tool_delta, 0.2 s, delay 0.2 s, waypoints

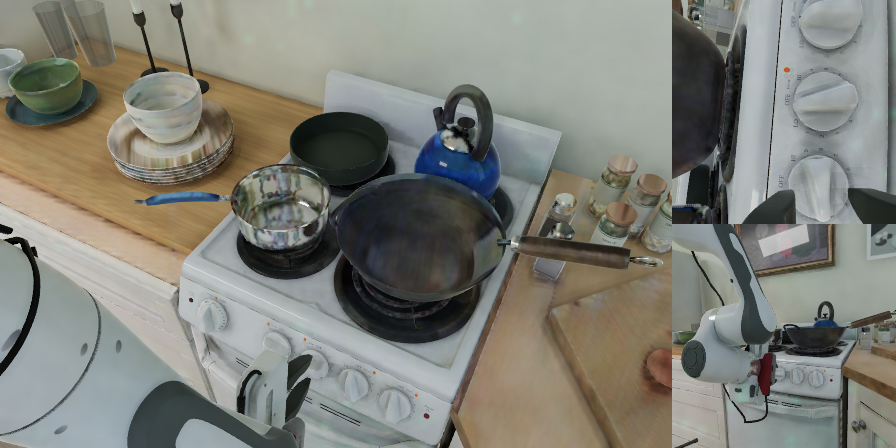R -52 754 402, 44 38 81, -9 92 -38, 39. Camera 861, 0 72 69, 100 1 0

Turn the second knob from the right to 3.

R505500484500500528501
